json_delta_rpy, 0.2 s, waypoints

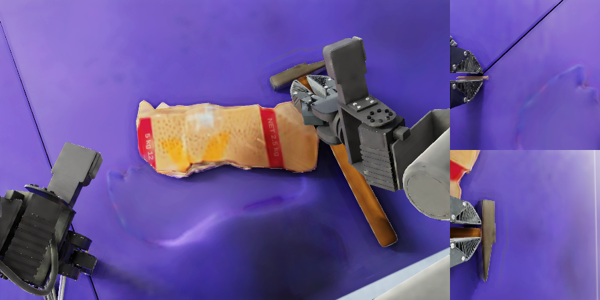R 448 -226 22, 72 -1 -70, -1 -100 0, 19. L 332 206 14, 0 0 -100, -67 -74 0, 11. Camera 152 52 847, 29 -13 -95, -40 -92 0

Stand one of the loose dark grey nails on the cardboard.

{"right": {"grip": 0.00}, "left": {"position": {"x": -0.2, "y": -0.2, "z": 0.0}, "rotation": {"roll": 0.1, "pitch": 0.0, "yaw": 0.0}, "grip": 0.02}}
